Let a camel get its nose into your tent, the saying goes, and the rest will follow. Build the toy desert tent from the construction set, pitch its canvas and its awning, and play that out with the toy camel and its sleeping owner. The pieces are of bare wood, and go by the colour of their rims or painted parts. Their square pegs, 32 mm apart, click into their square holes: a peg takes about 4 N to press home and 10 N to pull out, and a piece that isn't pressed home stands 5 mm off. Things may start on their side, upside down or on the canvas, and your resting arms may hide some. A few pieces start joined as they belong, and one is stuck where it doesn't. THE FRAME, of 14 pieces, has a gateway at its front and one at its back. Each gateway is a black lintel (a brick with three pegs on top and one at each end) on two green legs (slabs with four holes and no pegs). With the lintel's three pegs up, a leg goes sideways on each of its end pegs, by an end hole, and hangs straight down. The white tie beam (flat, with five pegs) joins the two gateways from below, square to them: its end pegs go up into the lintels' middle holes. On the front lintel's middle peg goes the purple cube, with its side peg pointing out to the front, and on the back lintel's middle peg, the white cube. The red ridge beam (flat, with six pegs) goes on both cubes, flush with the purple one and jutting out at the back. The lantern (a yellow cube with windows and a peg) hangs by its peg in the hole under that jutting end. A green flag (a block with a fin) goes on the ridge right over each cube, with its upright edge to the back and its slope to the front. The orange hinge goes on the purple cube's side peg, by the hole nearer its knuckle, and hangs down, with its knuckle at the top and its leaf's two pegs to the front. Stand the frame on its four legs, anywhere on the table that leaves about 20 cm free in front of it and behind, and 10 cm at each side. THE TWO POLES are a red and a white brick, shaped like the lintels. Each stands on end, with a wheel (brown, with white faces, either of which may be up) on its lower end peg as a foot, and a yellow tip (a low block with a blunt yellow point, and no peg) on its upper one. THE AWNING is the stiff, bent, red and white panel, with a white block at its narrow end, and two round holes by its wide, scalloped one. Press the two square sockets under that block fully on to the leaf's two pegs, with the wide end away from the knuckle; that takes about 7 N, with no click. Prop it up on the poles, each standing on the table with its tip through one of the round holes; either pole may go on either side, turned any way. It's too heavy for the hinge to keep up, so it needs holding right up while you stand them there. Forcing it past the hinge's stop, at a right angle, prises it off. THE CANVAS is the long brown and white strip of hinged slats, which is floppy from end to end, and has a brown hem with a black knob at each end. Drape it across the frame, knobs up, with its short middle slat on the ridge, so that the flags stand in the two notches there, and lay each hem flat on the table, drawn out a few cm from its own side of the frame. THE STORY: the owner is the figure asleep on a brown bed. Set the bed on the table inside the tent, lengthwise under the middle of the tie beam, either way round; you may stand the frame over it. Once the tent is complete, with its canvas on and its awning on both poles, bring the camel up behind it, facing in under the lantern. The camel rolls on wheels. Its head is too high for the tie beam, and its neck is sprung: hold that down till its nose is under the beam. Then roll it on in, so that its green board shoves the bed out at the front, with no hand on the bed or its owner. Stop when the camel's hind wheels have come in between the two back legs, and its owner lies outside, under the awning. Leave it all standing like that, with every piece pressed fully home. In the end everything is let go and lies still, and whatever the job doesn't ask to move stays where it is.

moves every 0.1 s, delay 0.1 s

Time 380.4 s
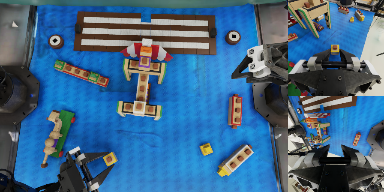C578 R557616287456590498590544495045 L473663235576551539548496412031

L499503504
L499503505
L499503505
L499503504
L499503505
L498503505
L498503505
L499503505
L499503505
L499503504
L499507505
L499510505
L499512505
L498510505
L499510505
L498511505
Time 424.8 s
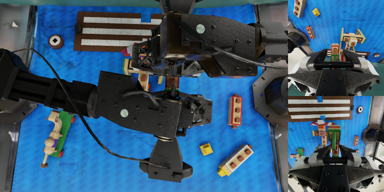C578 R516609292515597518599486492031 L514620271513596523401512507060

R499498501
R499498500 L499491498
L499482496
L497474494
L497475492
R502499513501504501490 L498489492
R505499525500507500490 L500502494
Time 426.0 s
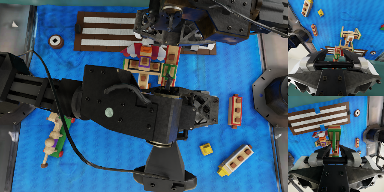C578 R517609308517597515596487476031 L513606270515596522401514506060

R510499528500508500490 L498505497
R509498526500508500490 L493499496501502503500
R506498515500505500490 L483497496500503504500
R503498506 L474494498499504504500
L467499501498504504500
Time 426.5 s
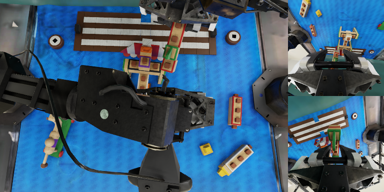C578 R520609318519597514593487467031 L508604269513597522401511507060

R500499498 L465505501498504505500
R500499498 L463510501497503504500
L461512500497503504500
R495488492499498506490 L460513500496503502500
R490478484497496512490 L458514500495503501500
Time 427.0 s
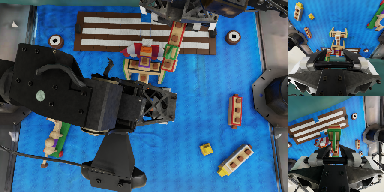C578 R520608317518597513594487467031 L491604271511598517401510511060

R492478485497496511490 L471513500497502501500
R489483478494494511490 L471514500496501501500
R483489471492492512490 L467517500496501501500
R484491473493492510490 L471515500496501500500
R482497470491492509490 L470514500495501499500
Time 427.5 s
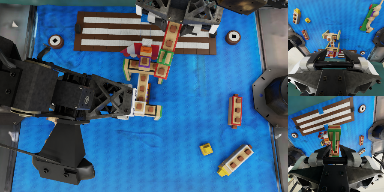C578 R514604309503600505597499474031 L477604271516598510402515512060

R480502467489492508490 L466516500494500498500
R481504470490493507490 L469516500495500498500
R479508467489492506490 L468517501495500497500
R477511464487492506490 L465519501494500497500
R479510466488493506490 L469517500494500497500
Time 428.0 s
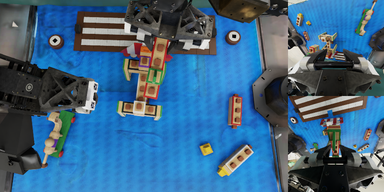C578 R506606298493599489598505483031 L462606272526597501404526511060

R481516467488494503490 L468518500493500496500
R482523468488494501490 L466520500493499494500
R486523472490495500490 L472518500494499495500
R491524481493496500490 L477522500495499496500
R496525488495497499490 L480526499495499498500
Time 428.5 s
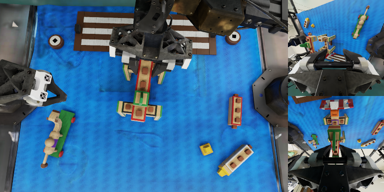C578 R499613288490596475599507487031 L448607273540591492409541507060

R498521493497498498490 L486525498496500500500
R500519496498499498490 L494527498498500503500
R501518499 L500528498500500504500
R501518499 L502528499501500505500
R502514499 L502525499501500506500
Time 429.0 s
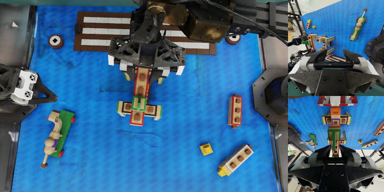C578 R498619287491596473599506489031 L443612273545589488411546505060

R502513498498499498490 L502520498501500506500
R501512499498499497490 L502517498500500506500
R501513499498500497490 L502516498500500505500
R501513500498500497490 L503515498501500505500
R501511499 L503515499501500506500
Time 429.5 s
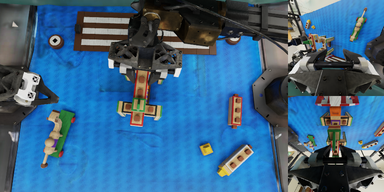C578 R498623287493596472599504489031 L443614273545588488411546505060

R502510500 L503515499501500506500
R502507499 L503515499501500506500
R502505499 L503515499501500506500
R502505499 L503515499501500506500
R502504499 L503515499501500506500
R502504499 L503515499501500506500
R502504499 L503515499501500506500
R502504499 L503515499501500506500
R502505499 L503515499501500506500
R502504499 L503515499501500506500
R502505499 L503515499501500506500
R502505499 L503515499501500506500
R502504499 L503515499501500506500
R502504499 L503515499501500506500
R502504499 L503515499501500506500
R502504499 L503515499501500506500
R502504499 L503515499501500506500
R502504499 L503515499501500506500
R502504499 L503515499501500506500
R502504499 L503515499501500506500
R502503500 L503515499501500506500
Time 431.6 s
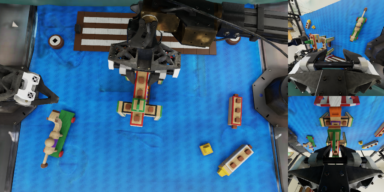C578 R498625287494596472599503489031 L443614273545588488411546505060

R501502500 L503515499501500506500
L503515499501500506500
L503515499501500506500
L503515499501500506500
L503515499501500506500
L503514499501500505500
L503514499501500505500
L503515499501500506500
L503515499501500506500
L503515499501500506500
L503515499501500506500
R500500501501500499490 L502514499501500506500
R500501503 L503515499501500506500
R500500503 L503515499501500506500
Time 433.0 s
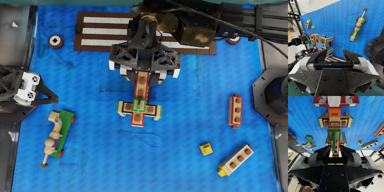C578 R498626287495596471599502489031 L443614273545589488411546505060

R499498502 L503515499501500506500
R499497502 L503515499501500506500
R499497502 L503515499501500506500
R499497502 L503515499501500506500
R499497502 L503515499501500506500
R499497502 L503515499501500506500
R499497502 L503515499501500506500
R499497502 L503515499501500506500
R499497502 L503515499501500506500
R499498502 L503515499501500506500
R499497500 L503515499501500506500
R498498499 L502512500501500504500
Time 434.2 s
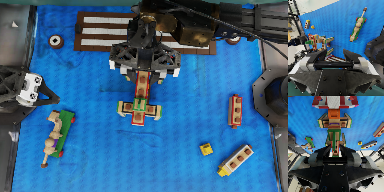C578 R498626288495596472599501489031 L443615272542590488410543505060

R498498500 L501507500
R499498500 L501503500
L500502500
L500502500
L500502500
L500502500
L500502500
L500502500
L500502500
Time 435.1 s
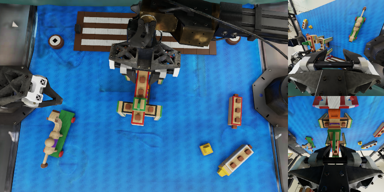C578 R498626288495596472599502489031 L444617272541591489409542505060

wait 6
R499502500
R500504501500500499490
R500506500
R499508500500500498490
R500510500
R500509501500500497490
R500506500
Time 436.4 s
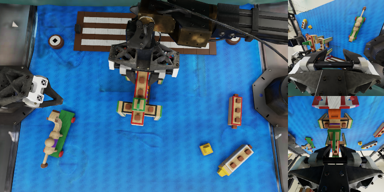C578 R498627288496596472599501489031 L444617272541591489409541505060

R500505499
R500503500
R500503501
R500503500
R500503500
R500503500
R500503500
R500503500
R500503500
R500503500
R500503500
R500502500
R500502501
R500503500
R500506500
R501508500
R502511501500500498490
R503515501500500497490
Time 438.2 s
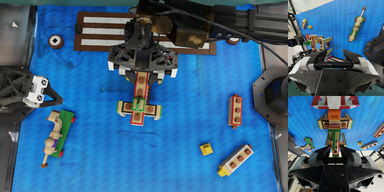C578 R498628288497596472599500489031 L444617272541591489409541505060

R504516501500500496490
R504517501500500496490
R504516501500500496490
R504515501500500496490
R504515500500500496490
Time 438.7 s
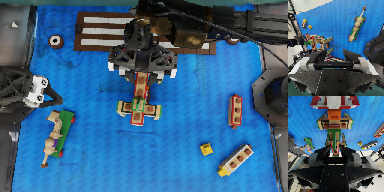C578 R498629288497596472599499489031 L444617272541591489409541505060

R504514500500500496490
R502507501500500498490
R501501499500500500490
R501500500
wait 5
R502502500
R502504500
R503509500500500497490
R504513501500500496490
R505516501500500495490
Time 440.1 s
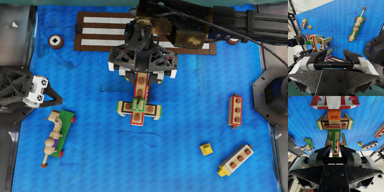C578 R498630288497596472599500489031 L444617272541591489409541505060

R505518501500500495490
R505517500500500495490
R505517501500500495490
R505516501500499495490
R505516501500499495490
R502508500500500497490
R500500499500500500490
R500500499
R501500500
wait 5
R500500500500500500516 L499506512498493501490
R501500500500500500516 L498511523497486501490
R500486503500500500513 L497514533495480501495
R499472507500500501500 L496515535494479501500
R503461505500498503500 L496514533494479501500
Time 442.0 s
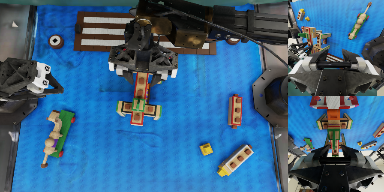C578 R498626288498596472599499490045 L443622282541591492409539485050

R509459503500497505500 L496514530495481501500
R510462501501496506500 L497510522496485501500
R520468496500491507500 L497513524495484502500
R530476493500485507500 L497516527494482503500
R525485494500488505500 L498513522496485503500
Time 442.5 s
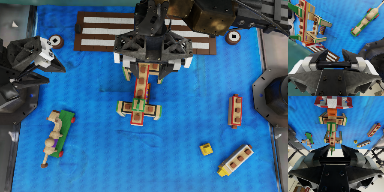C578 R505614288496596471600505501045 L441627294540592497416535459050

R525491498500487506500 L498513523496485503500
R529495500500483508500 L497514525494483502500
R533497504501481510500 L495516533493478502500
R534498508501481511500 L495517534492477503500
R533502510501482511500 L495517534492478503500
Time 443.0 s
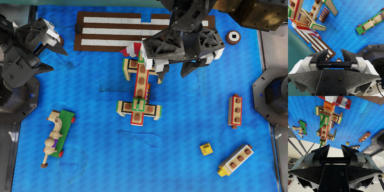C578 R518611288492595471595517527045 L439633306537593500430528435050

R532503512502482511500 L495516534492479503500
R531506514503482512500 L496515536491479502500
R530508514503483512500 L498514537491479501500
R529509516504484512500 L498513539492479500500
R528510516505484512500 L499511540492480499500
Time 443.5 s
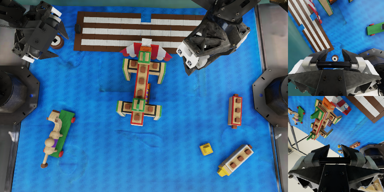C578 R532613294482594472578531554045 L437642321532595498454514412050

R518508511503490508500 L501505529495486499500
R516510511504491507500 L500506529495487499500
R518512513505489508500 L500508533495486498500
R515510512504491507500 L499506531495486498500
R516510514505493507500 L499507533496487498500
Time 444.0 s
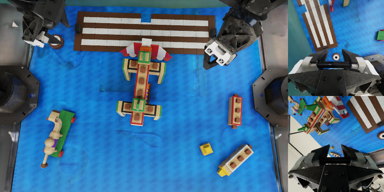C578 R540616298475594475564535569045 L435647332532594495473504404050

R517512515506491508500 L500509536495486498500
R515512514506492507500 L499508533496487497500
R517514517507492507500 L499511532497488497500
R520516519509490508500 L500514530498489497500
R522519523511490508500 L502518521499493498500
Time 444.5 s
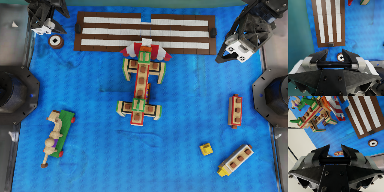C578 R549620306465592483546533583045 L434655346535593494494495400050

R522519525512491508500 L502520511500496499500
R521521526512492506500 L503511505
R521522527513492505500 L502503501
R520523528512493503500
R519524528512493502500 L500499498
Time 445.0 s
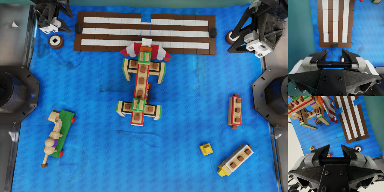C578 R559627317457590497529517594045 L434661349536593495498495400050

R518527528510493500500 L500499498
R516529529508493498500 L500498498
R510524522504496498500 L500498498
R509525522503496497500 L500498499
R509527526503493496500 L500498499
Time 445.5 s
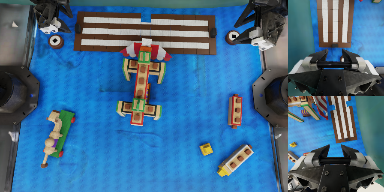C578 R566636328458590506518501598045 L434661349536593495498495400050

R509525523502495496500 L500498499
R505525525500495496500 L501497499
R501527528499494496500 L501496500
R499525530500494497500 L501495501501500499500
R496522526499496498500 L501494502
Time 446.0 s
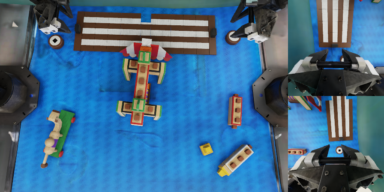C578 R569646339463593505506497600045 L434661348536593494498495400050

R495521519498498498500 L501494501502500499500
R494519515498498499500 L500494502
R494516513498499499500 L501494502
R496512510 L501495501
R496510506 L501495502
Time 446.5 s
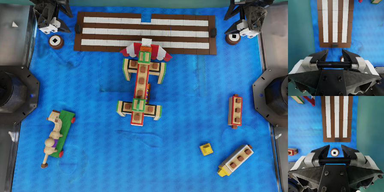C578 R567653344466594502503498600045 L434660349536593495497496400050

R496510505 L501496502
R497511504 L501496502
R496512503 L500496502
R497512502 L501496502
R498512500 L501496502
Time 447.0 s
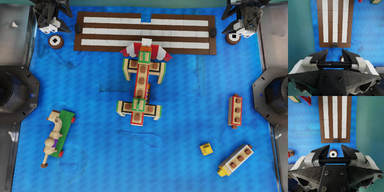C578 R566656346465594504503497600045 L434660349536593495497496400050

R499510499 L500496502
R499508498 L501496502
R499507497 L501496502
R499507497 L501496502
R500506497 L501496501
R500507497 L501496502
R500506497 L500497501
R500506497 L500497502
R500506497 L501497501
R500506497 L501497501
R500506497 L501497501
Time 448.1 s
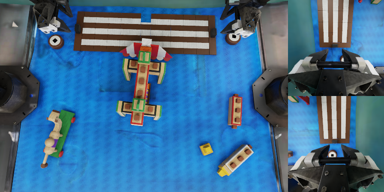C578 R566657346465594504504497600045 L434660349536593495497496400050

R500505497 L500497502
R500505497 L501497501
R500505497 L500498501
R500505497 L500497502
R500505497 L501497501
R500505498 L501497501
R500503498 L501497501
R500502499 L500497502
